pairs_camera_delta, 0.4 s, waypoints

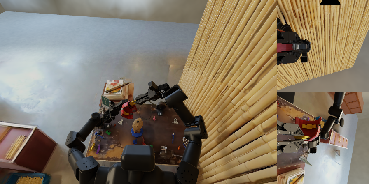R -13 71 991, -81 39 44, -7 -81 59, 13. L -83 77 1042, 80 -49 -35, -58 -45 -68, 17. Camera 1261, 2 -66 -75

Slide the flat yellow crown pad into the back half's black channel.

R: position x=-8 y=+4 z=+4 rotation rx=+0.1 ry=-0.1 rz=+0.0 grip=-13 | L: position x=+0 y=+0 z=+0 grip=-17
